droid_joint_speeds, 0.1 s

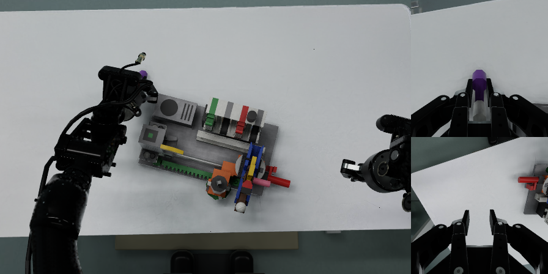R joints 137 -33 -78 101 3 35 -21, 311 -302 213, 4 -1 -100, 27 96 0, 35. L joints -67 5 22 -28 58 -13 2, 586 190 41, 63 -15 -76, -23 -97 0, 23. Camera 186 27 1243, 21 0 -98, -1 -100 0

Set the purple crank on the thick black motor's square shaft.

[0.00, 0.00, 0.00, 0.00, 0.00, 0.00, 0.00, 0.60, -0.37, 0.42, -0.07, -0.77, -0.09, -0.04, 0.35, 1.00]
